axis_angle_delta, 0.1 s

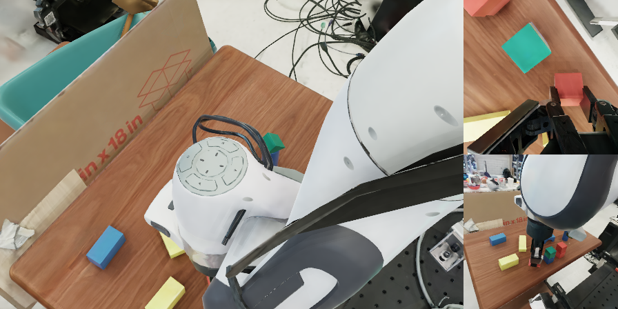R 464 143 41, 0 0 -100, -80 60 1, 28. Camera 291 331 836, 32 -40 -86, -78 -62 0

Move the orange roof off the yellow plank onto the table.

position: 0.1 0.2 0.4; rotation: -0.64 -0.50 -0.59 0.6; gripper: 0.0
